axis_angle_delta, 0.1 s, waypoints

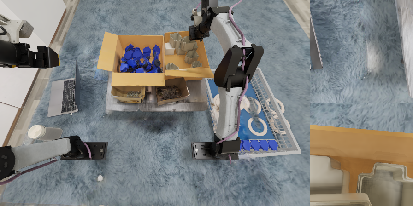R 612 -249 117, 56 12 -82, 21 -98 0, 4. L 278 352 300, 47 -2 -88, -2 -100 2, 94. Camera -7 -36 618, 38 1 -93, 0 -100 -1

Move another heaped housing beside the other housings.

right position: 0.0 -1.2 1.6; rotation: -0.43 -0.49 -0.76 0.9; gripper: 0.0
left position: 0.0 0.0 0.0
